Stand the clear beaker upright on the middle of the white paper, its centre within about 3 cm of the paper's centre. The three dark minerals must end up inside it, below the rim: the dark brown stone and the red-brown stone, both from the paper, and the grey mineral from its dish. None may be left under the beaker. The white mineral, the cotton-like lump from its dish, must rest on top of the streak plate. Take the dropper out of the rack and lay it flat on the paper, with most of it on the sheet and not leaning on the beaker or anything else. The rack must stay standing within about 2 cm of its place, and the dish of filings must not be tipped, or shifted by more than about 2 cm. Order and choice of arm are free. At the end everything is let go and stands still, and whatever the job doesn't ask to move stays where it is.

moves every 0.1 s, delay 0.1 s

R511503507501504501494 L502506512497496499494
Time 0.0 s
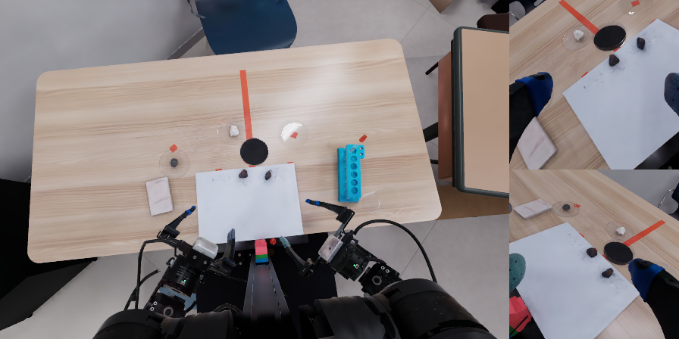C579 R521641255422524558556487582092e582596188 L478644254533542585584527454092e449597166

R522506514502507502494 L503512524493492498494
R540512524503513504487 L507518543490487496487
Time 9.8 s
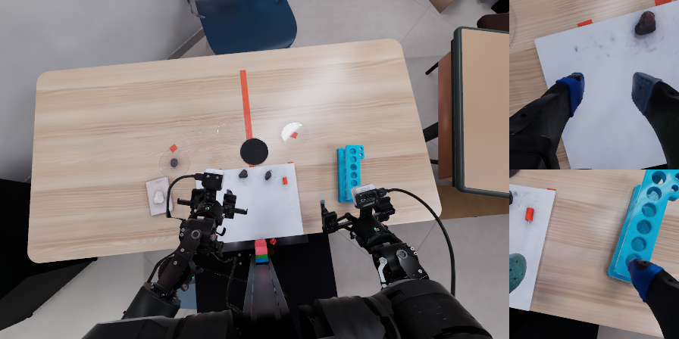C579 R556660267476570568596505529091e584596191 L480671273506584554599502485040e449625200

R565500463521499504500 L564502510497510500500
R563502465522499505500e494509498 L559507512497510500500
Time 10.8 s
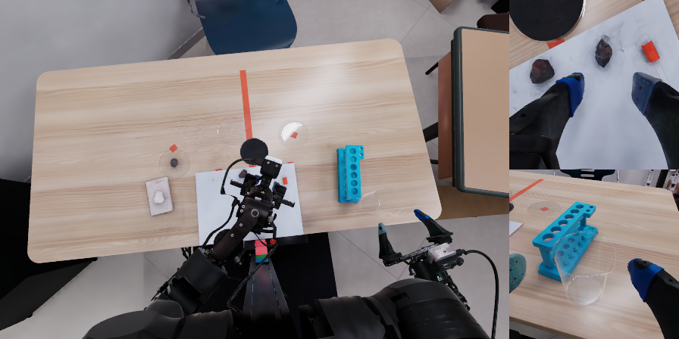C579 R588660257465516592594499535091e583605195 L508676280516586548595501468040e465631215

R499501498
hold
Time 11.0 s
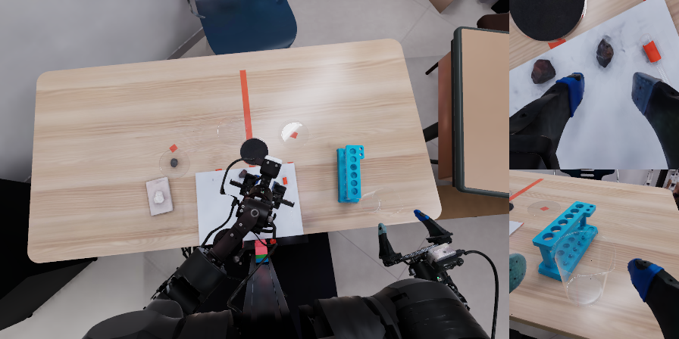C579 R588660257465516592594500535091e583605195 L508676280515586548595501468040e464631215

hold
hold
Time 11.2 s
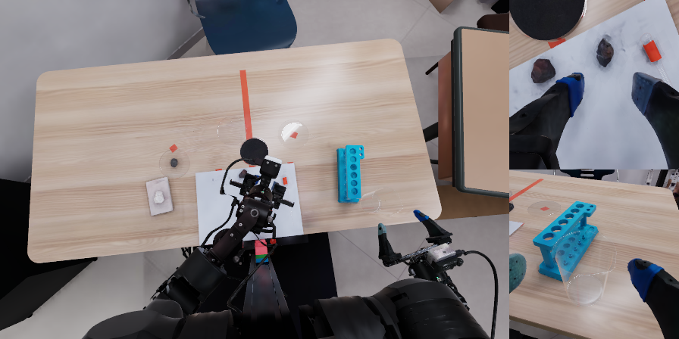C579 R588660257465516592594500535091e583605195 L508676280515586548595501468040e464631215

hold
hold
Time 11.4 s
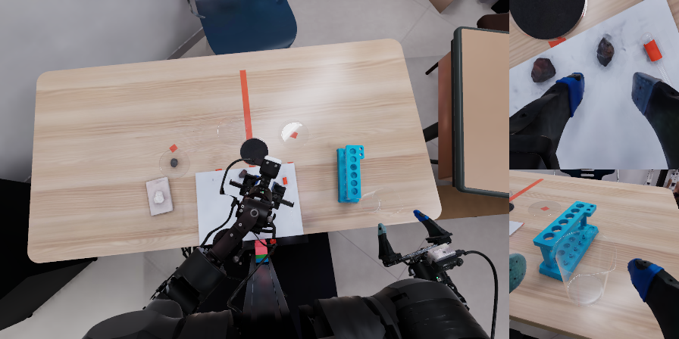C579 R588660257465516592594500535091e582605195 L508677280515586548595501468040e464631215

R497513508499502500500 L502508505500500500496
R493525515499505500500 L505515510
R490533523500506500500 L505521512
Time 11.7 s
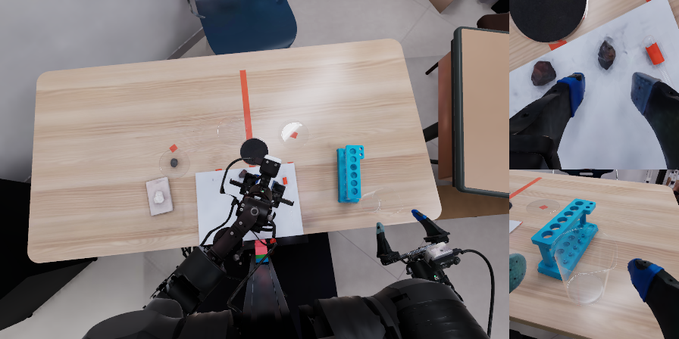C579 R587663258467517593594501533091e581608197 L508678281515586548595501468038e465631216

R491536525501506499500 L505522513
R495529521500504499500 L502519510e504498516
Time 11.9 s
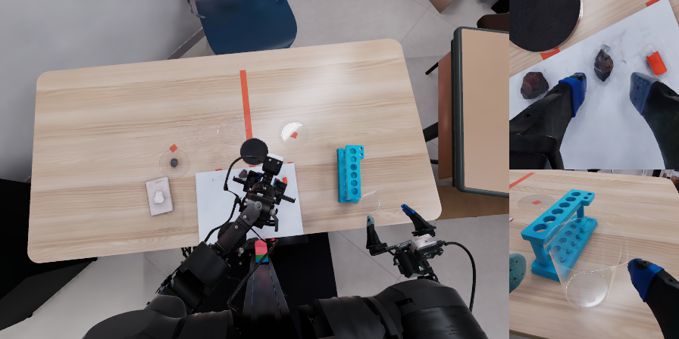C579 R585670262471517594596501530091e578614201 L510682284516586548595501467036e467631219

R498520516 L502515507e501498514
R501509508500501499494 L501508504500500501494
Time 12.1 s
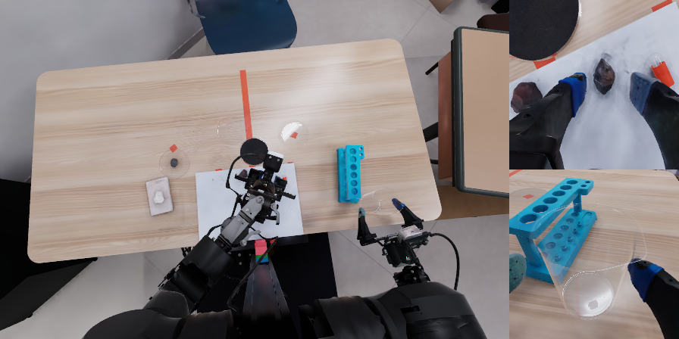C579 R583675266473517595596501528091e575618207 L510686286516586548595500468036e468630221

R501503504501500499494 L499504501500500500494
R500500500501500500487 L503499500500500499487
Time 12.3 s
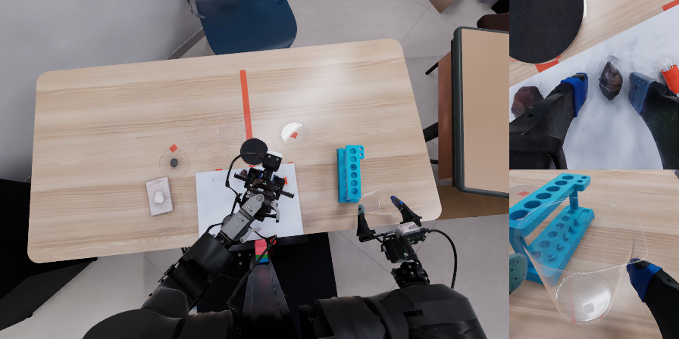C579 R584677268473517595596501527087e575620210 L510687286515586548595501468032e467630223

R501500501500500500487 L502500500500500500487
R500500501500500500487 L501500500500500500487
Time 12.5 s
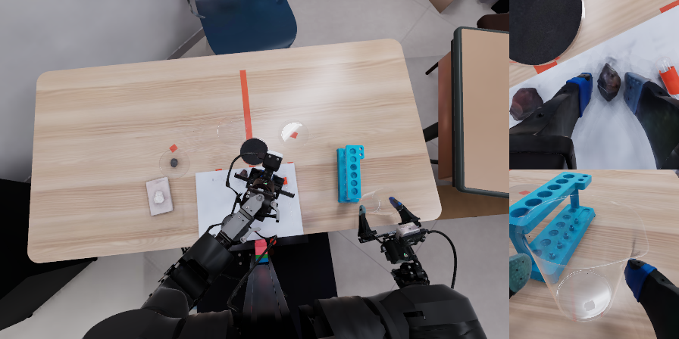C579 R584677267473517595596501528078e575620211 L510687286515586548595501468023e467630223

R500500501500500499487 L501500500500500500489
R500499501500500499487 L501500500500500500490
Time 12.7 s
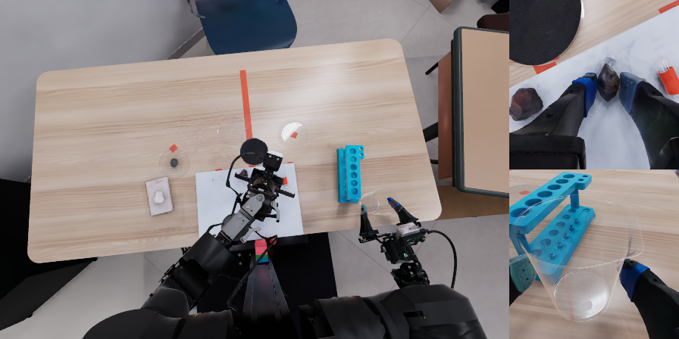C579 R584677267473517595596500528069e575620210 L510687286515586548595501468019e468630223

R500499500500500500487 L500500500500500500494
R501500499500500500494 L500500500500500500494
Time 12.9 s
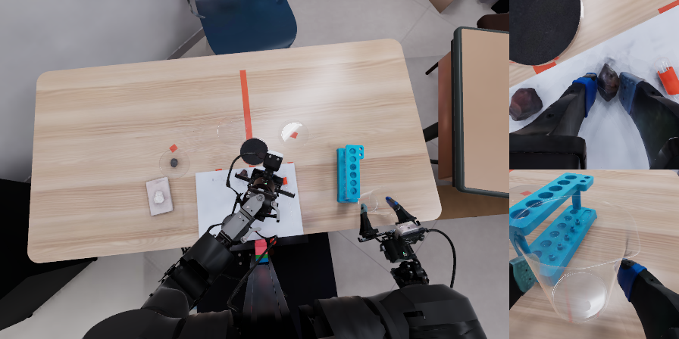C579 R583677268472517594596500528067e575620210 L510687286515586548595501468018e468630223

R501501499500501500494 L500500500500500500494
R501501500500501500494 L500500500500500500504
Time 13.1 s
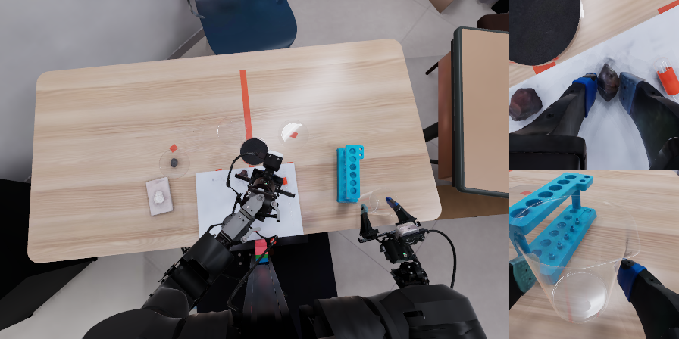C579 R583677267472517595596500528067e575620210 L510687286515586548595501468018e468630223

R500500500500500500504
hold
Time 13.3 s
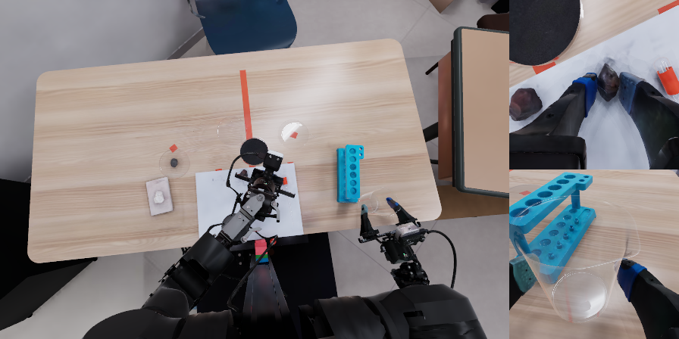C579 R583677267473517595596500528067e575620210 L510687286515586548595501468018e468630223

hold
R500487501 L500486499
R500474500 L499472498
R500456499502499499500 L500453503502501492500
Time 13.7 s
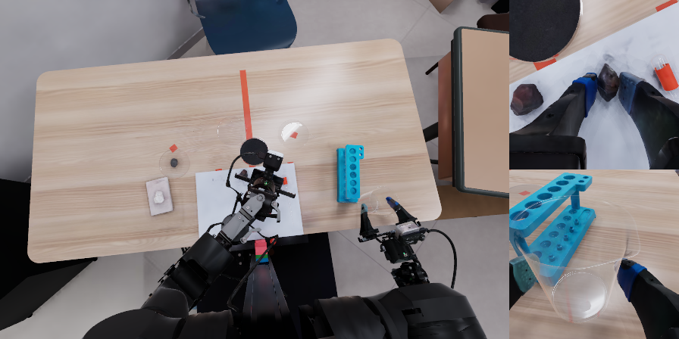C579 R583675267473518595596501527067e576618206 L510684286515587547595501469018e467630223

R499447501503498498500 L499444505502501485500
R483448511506497494500 L496439509503501476500
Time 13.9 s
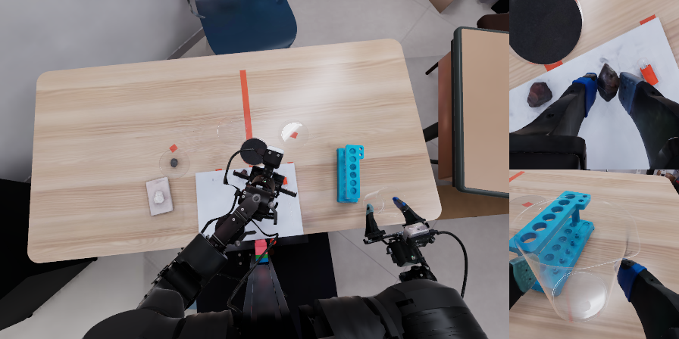C579 R584666267474518595596500527067e578612198 L510675286521585547594495468018e463630222

R469453520508497491500 L496439511503502469500
R452469529510497491500 L494443514503501469500
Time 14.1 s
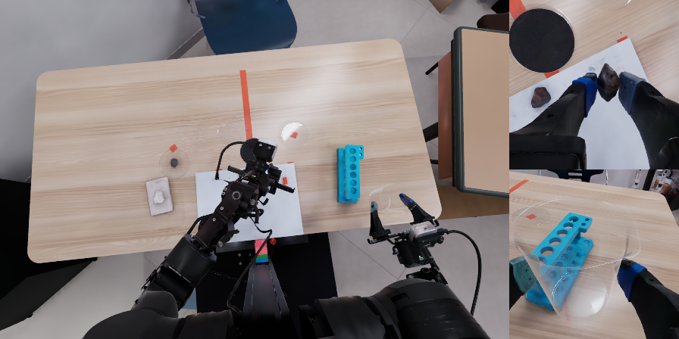C579 R580657270473517595596493528067e579606192 L510663288538579548591476466019e459630221

R444485534511497490500 L496446516503501470500
R438495538512496488500 L505470517503501480500
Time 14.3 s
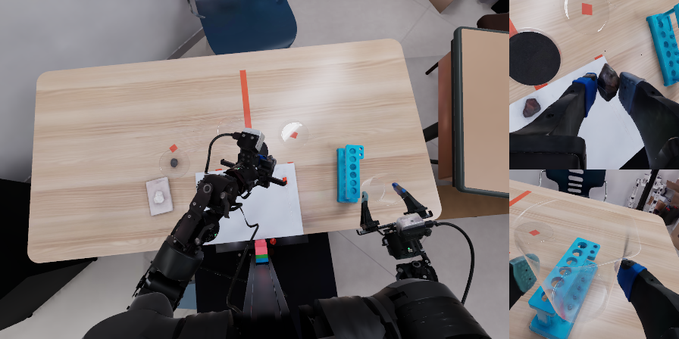C579 R571652275473512596594484529067e576607191 L510651290556568548583457465019e456629220

R440494539514496486500 L511493520502500490500
R442495538517496482500 L511502511500500496500
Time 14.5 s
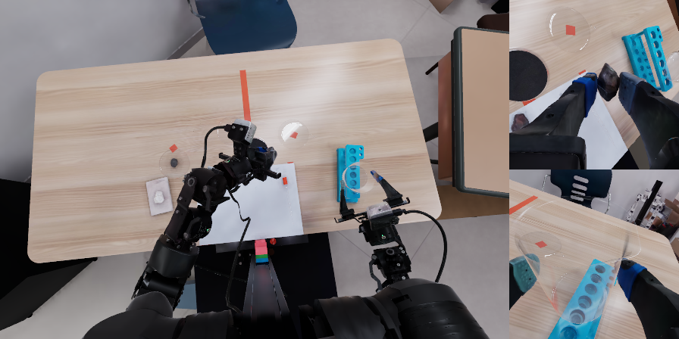C579 R559652282472508596591471529067e572613193 L510647294564560549577448463019e457629221

R443497537519495479500 L503500504
R448500534518495478500 Le494498503
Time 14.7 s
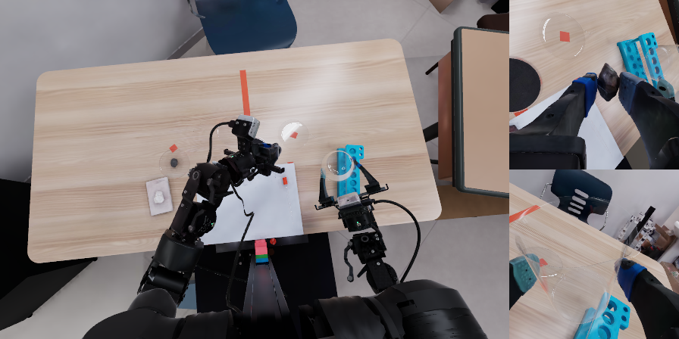C579 R547651290469499595585455528067e567619199 L512647296565558549576446463019e458629222

R453501530518495478500 Le493498503
R459502527518495479500
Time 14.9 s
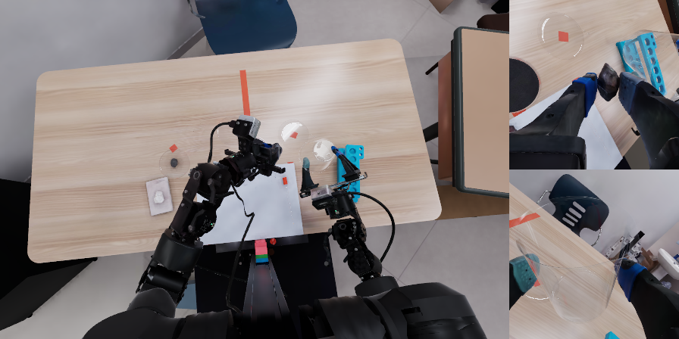C579 R536651296465492593575438523067e563624205 L512647296565558549576446463019e458629223

R461503525517495479500
R471502519512496484500
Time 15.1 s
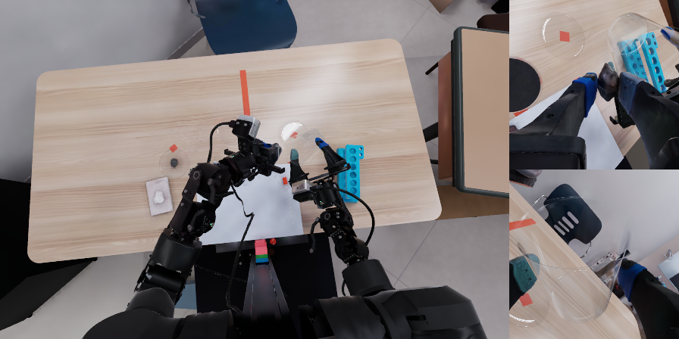C579 R528652301460486591563424516067e559627212 L512647296565558549576446463019e457629223

R479502513508498489500
R491502507504499494500
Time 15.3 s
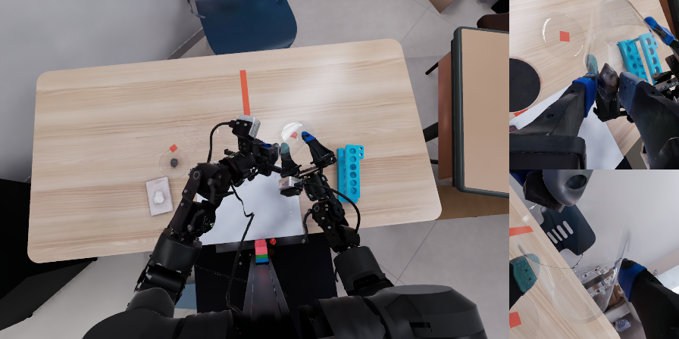C579 R522652304456483588554417511067e557629217 L512647296565558549576446463019e457629223

R496500502
hold
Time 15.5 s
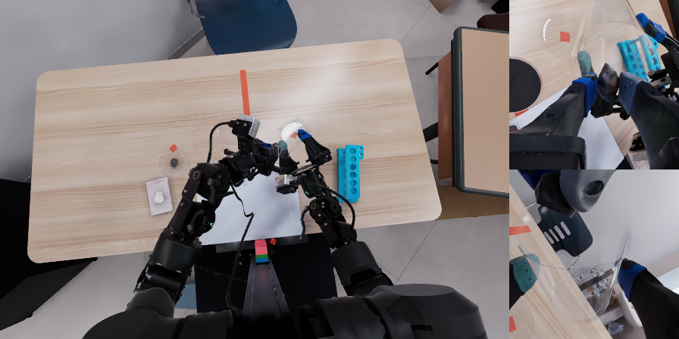C579 R521653305455483588552415510067e556629219 L512647296565558549576446463019e457629223

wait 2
L509505506
L518509512
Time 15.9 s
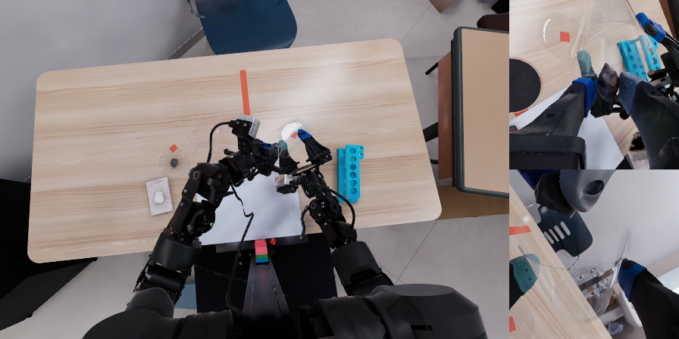C579 R521653305455483588552415510067e556629219 L512647296565558549576446463019e457629224

L519512512
L514512510
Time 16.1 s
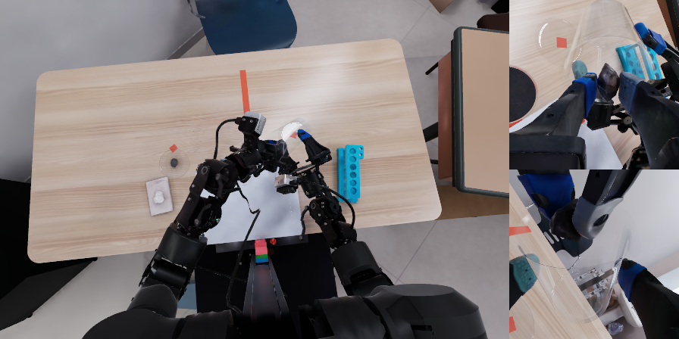C579 R521653305455483588552415510067e556629219 L516649299565557550576446463019e460629226

L506508505500500501514
L502504501500500500507e497499504
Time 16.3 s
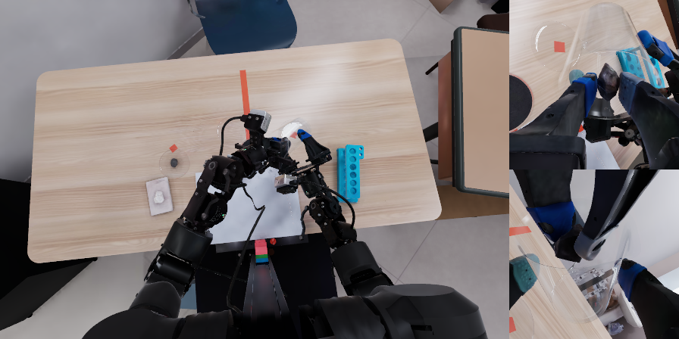C579 R521653305455483588552415510067e556629219 L518651300565557550576446463020e461629228

Le496499503
L500502499
